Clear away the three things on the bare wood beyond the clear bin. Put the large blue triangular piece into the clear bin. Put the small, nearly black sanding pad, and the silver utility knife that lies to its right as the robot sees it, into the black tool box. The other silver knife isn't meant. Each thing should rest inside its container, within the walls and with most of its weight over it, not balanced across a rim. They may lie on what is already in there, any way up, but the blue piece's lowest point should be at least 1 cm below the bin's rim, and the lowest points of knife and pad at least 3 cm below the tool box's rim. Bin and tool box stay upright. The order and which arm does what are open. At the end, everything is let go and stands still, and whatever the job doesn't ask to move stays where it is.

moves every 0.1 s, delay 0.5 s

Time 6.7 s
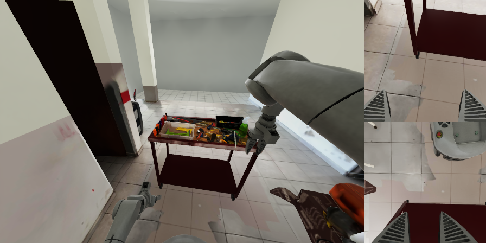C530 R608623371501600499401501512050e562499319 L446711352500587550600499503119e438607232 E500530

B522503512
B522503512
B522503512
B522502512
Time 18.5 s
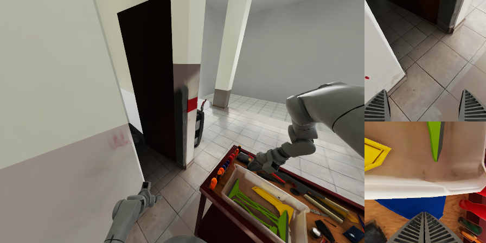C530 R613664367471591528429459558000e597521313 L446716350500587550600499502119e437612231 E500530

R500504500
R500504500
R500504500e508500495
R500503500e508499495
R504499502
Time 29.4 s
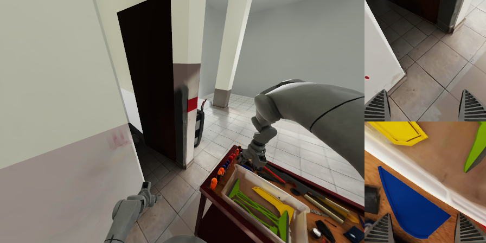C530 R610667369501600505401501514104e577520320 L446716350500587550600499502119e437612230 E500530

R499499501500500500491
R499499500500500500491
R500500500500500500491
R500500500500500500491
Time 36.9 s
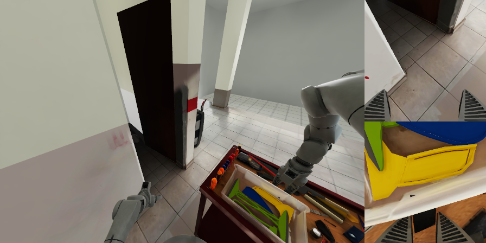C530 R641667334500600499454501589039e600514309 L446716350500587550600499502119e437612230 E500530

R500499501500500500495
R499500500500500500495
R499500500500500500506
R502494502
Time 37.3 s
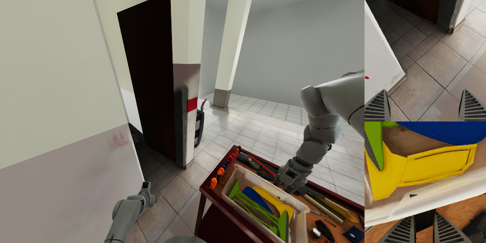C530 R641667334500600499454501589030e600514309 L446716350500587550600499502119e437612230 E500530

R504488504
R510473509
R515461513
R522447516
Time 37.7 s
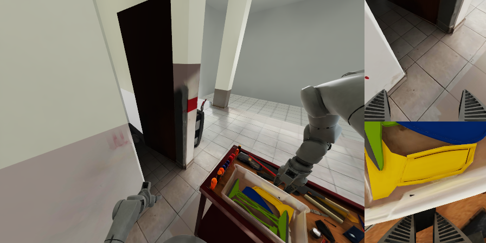C530 R641667334500600499454501589030e600514309 L446716350500587550600499502119e437612230 E500530

R527439517
R538443505500498497500
R545452493501496496500e513485483
R552469474500495494500
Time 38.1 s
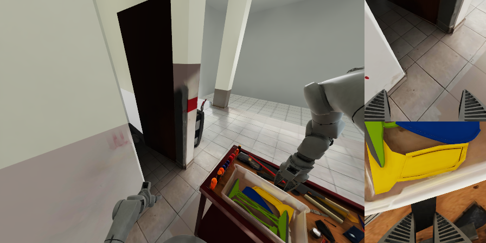C530 R642660337500600499454501589030e601511308 L446716350500587550600499502119e437612230 E500530

R554483463500494493500
R556493456500494492500
R555497454501494492500
R554499452500494492500
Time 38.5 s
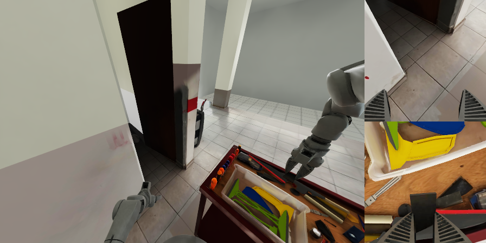C530 R655639340503600499452503588030e606504302 L446716350500587550600499502119e437612230 E500530

R554499452500494493500
R554500452500494493500
R554500451500494492500e511507490
R553501451500494492500e511510492
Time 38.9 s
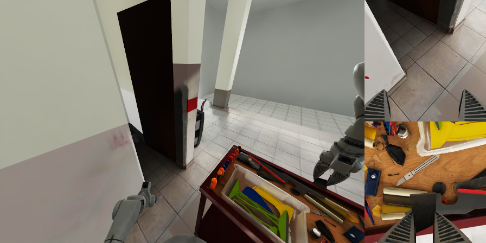C530 R676633326513599499445508583030e610500296 L446716350500587550600499502119e437612230 E500530

R553502448499493492500
R553504447499493493500
R553504448499493493500
R546517454499495494500e520529480
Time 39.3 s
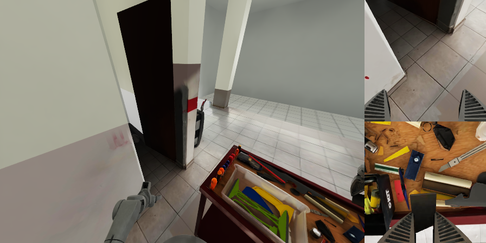C530 R699632307523597501439514578030e616500289 L446716350500587550600499502119e437612230 E500530

R538529460499496494500e520537480
R524538471498497496500
R514539481
R507529488
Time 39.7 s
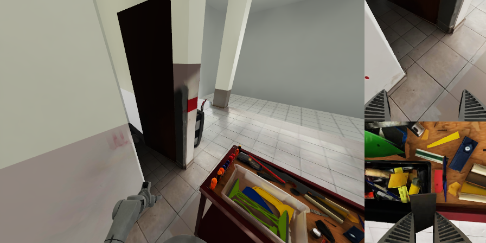C530 R720632289534594504433521572030e622505283 L446716350500587550600499502119e437612230 E500530

R504520489
R502510493
R502503495
R501500497
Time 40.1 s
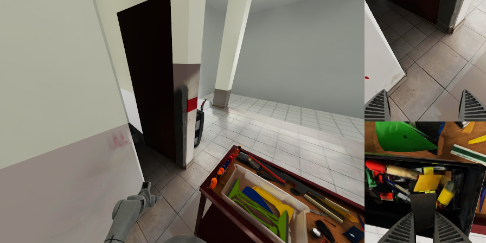C530 R733644278539592506431525568030e629516276 L446716350500587550600499502119e437612230 E500530

hold
hold
hold
R500500499500500500515
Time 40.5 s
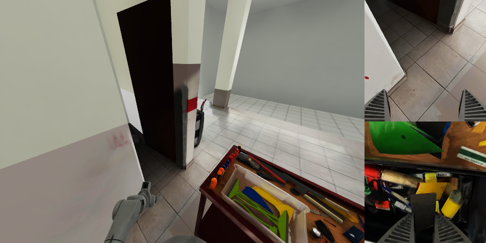C530 R734651276540592505431526567030e631523273 L446716350500587550600499502119e437612230 E500530

R500499499500500500515
R500499499500500500511
hold
R500492500499498500491
R500485500499496500495
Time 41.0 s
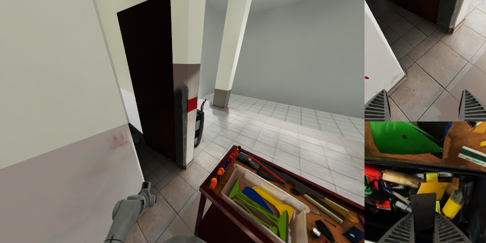C530 R734651276540592505431526567032e631523273 L446716350500587550600499502119e437612230 E500530

R495471506497488501491
R491459509495482502491
R478462521492474503491
R466469528491468503494
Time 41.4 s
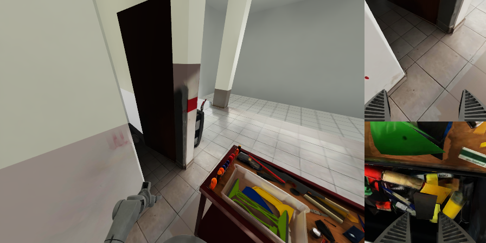C530 R734650275540592504431527567042e631522273 L446716350500587550600499502119e437612230 E500530

R454483536490465503500
R447493539489464503500
R445498539489464504500
R446498535488464503500
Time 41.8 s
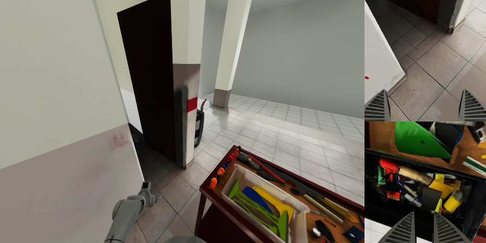C530 R731637275537593505417530548026e626513280 L447716350500587550600499502119e437612230 E500530

R446499534488464503500
R445499535488463503500
R446500534488463503500
R445501534488464504500
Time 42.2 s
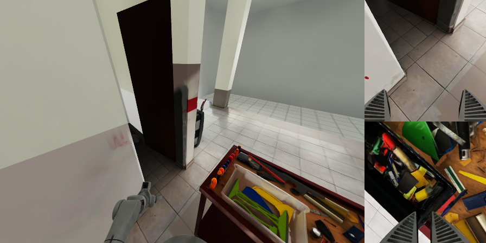C530 R711633289529596507404529498021e615505293 L446716350500587550600499502119e437612230 E500530

R447513529488466504500
R448525525489467503500e457537530
R456543515490473502500e465547525
R463556506491479502500
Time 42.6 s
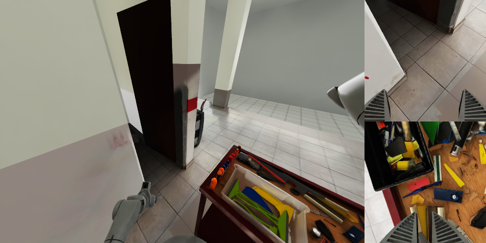C530 R690632302522597504417521448021e600506306 L446716350500587550600499502119e437612230 E500530

R472556499493485502500
R478552496495489502500
R485537494496493502500
R490524494497496501500
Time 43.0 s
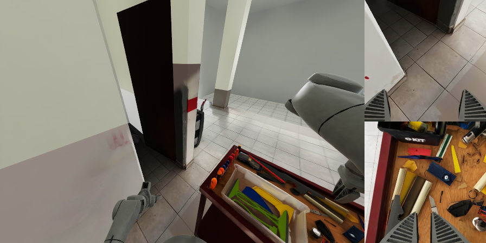C530 R673639312519598500444511418021e587514315 L446716350500587550600499502119e437612230 E500530

R495512497
R497505497e502497499
R499501499e503494499
hold
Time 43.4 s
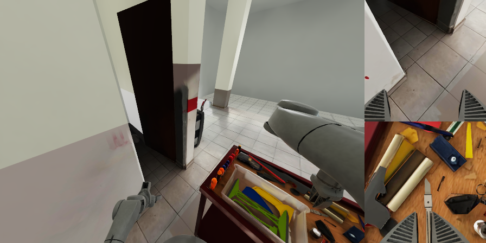C530 R663660313517598496461503408021e580530320 L446716350500587550600499502119e437612230 E500530

hold
hold
hold
hold
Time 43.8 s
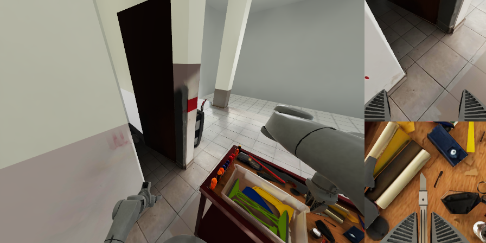C530 R662663312517598495462502407021e580533320 L446716350500587550600499502119e437612230 E500530

hold
hold
hold
R501504499
R502508499
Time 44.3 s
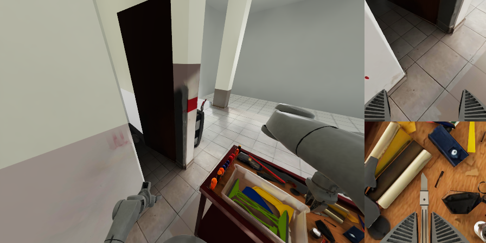C530 R662663312517598495463502407021e580532320 L446716350500587550600499502119e437612230 E500530

R503510498
R504511499
R504507500e508499498
R502503500e507495498
R502499501500500500495
R502499501500500500495
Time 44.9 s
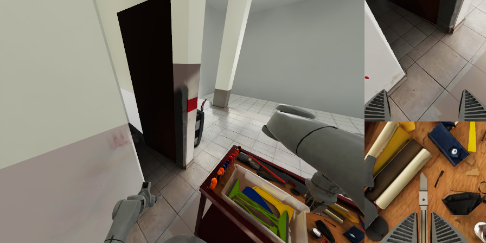C530 R662665312517598494463501407021e581533320 L446716350500587550600499502119e437612230 E500530

R501499500500500500492
R500500499500500500493
R500500500500500500494
R500500500500500500495
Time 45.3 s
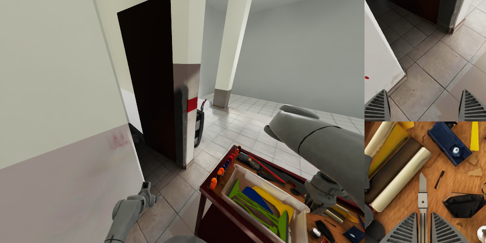C530 R663667312517598495463501407019e583533319 L446716350500587550600499502119e437612231 E500530

R500500500500500500495
R500500500500500500506
R500493502500501500500
R501487503501502499500
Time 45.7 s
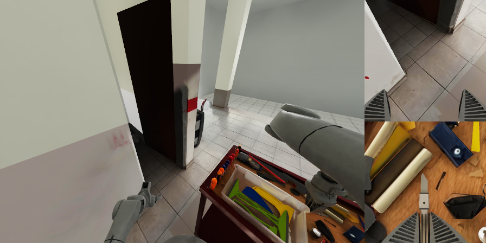C530 R663667312517598495463501407014e584533319 L446716350500587550600499502119e437612231 E500530

R504470509503506498500
R506457513503510497500
R508443520505513496500
R508434523506514495500
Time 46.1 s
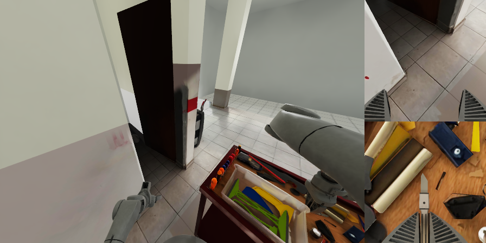C530 R663666312516598494462501407014e583531319 L446716350500587550600499502119e437612231 E500530

R513442517506512496500
R518453510506510496500
R532473491505507496500e512493495
R544487478505505496500e526508495
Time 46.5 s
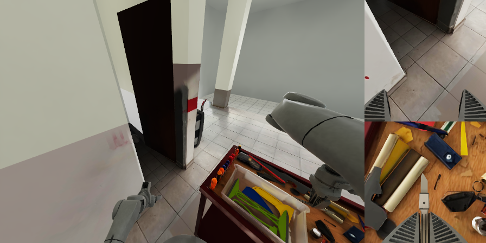C530 R663655314518598494453504412014e582522319 L446716350500587550600499502119e437612230 E500530

R552499466504503497500
R559501460504503497500
R561502455503503497500
R561502454503503497500
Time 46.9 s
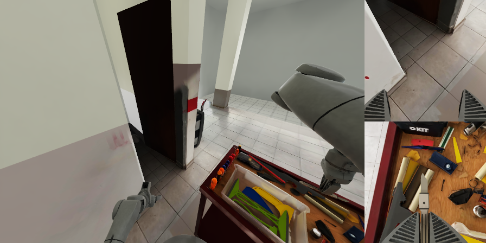C530 R670634318523597498441512420014e580508316 L446716350500587550600499502119e437612230 E500530

R561501454503503496500
R562501454503503496500
R563500455504503496500
R564499455504503496500
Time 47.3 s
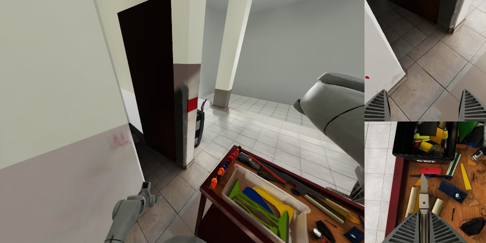C530 R694632304529596503438521424014e597512310 L446716350500587550600499502119e437612230 E500530

R559501456504503496500
R555503458504503496500
R539517468504504495500
R527529476505505494500
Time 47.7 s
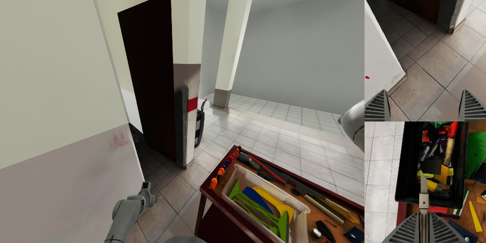C530 R715633290533594506438526427014e614517298 L446716350500587550600499502119e437612230 E500530

R514537487504504495500
R507538491504503495500
R503529494502502496500e498524507
R501521492500502497500e498518507
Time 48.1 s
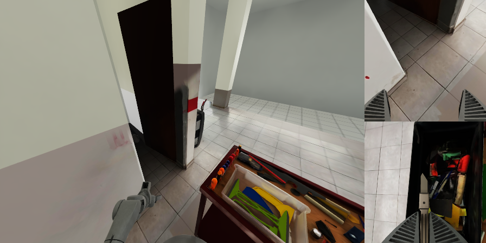C530 R737634276538592511437534430014e629522276 L447716350500587550600499502119e437612231 E500530

R501511497
R500503498
R501500498
hold
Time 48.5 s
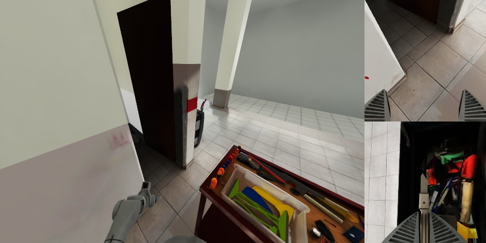C530 R742648273544588516436543436014e632531270 L446716350500587550600499502119e437612230 E500530

hold
hold
hold
hold
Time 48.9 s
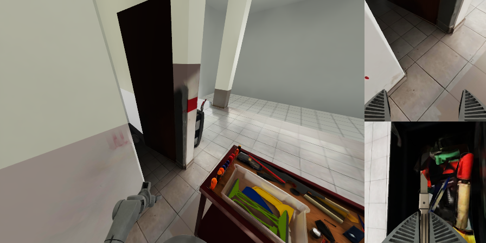C530 R742652272546587515436545437014e632535272 L446716350500587550600499502119e437612230 E500530

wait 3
R500499500500500500515
R500499500500500500515
R500499500500500500511
hold
R496495500
R492491500500500501500
R480483504499500503500
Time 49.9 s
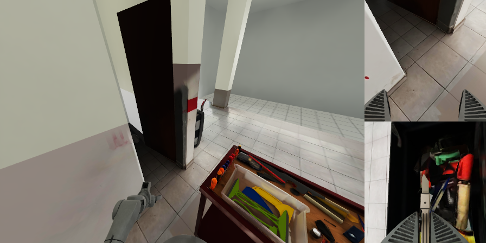C530 R742652272546587515436545437022e632535272 L446716350500587550600499502119e437612230 E500530

R473474504498500504500
R463465508498500505509
R456459508498500506509
R459463509499499506505
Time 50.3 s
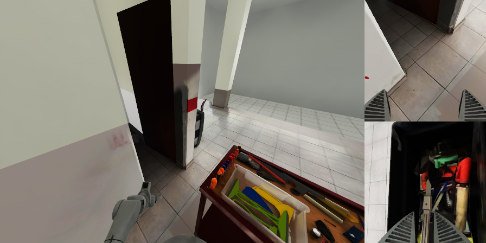C530 R741650270547587514436544437027e630533275 L446716350500587550600499502119e437612230 E500530

R464469509499499505500
R475479506499500503500
R483487506500500502500e492478504
R491495504e497483498
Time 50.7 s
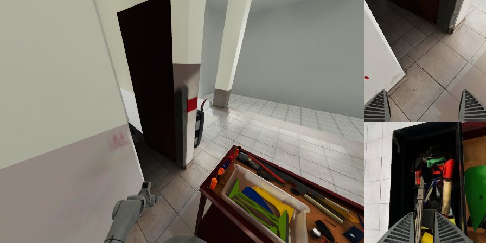C530 R731638268543590509434538436033e626526284 L446716350500587550600499502119e437612230 E500530

R500495506
R501498502
hold
hold
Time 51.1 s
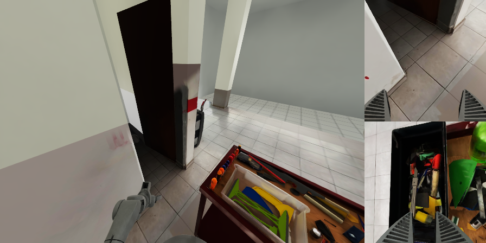C530 R719627269538592507432533435035e619518293 L446716350500587550600499502119e437612230 E500530

hold
hold
hold
hold
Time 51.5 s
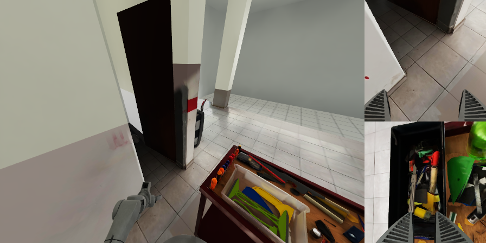C530 R718626271537592508432533435035e619514293 L446716350500587550600499502119e437612230 E500530

hold
hold
hold
hold
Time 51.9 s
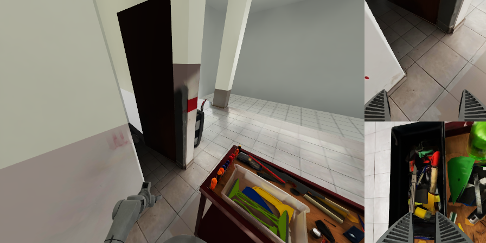C530 R718626271537592508432533435035e619514293 L446716350500587550600499502119e437612230 E500530

hold
hold
hold
hold
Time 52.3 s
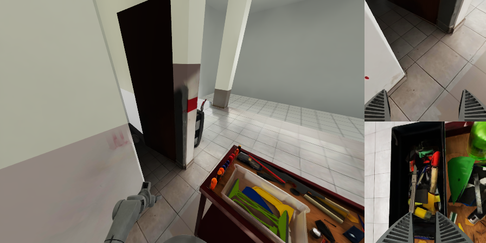C530 R718626271537592508432533435035e619514293 L446716350500587550600499502119e437612230 E500530

done
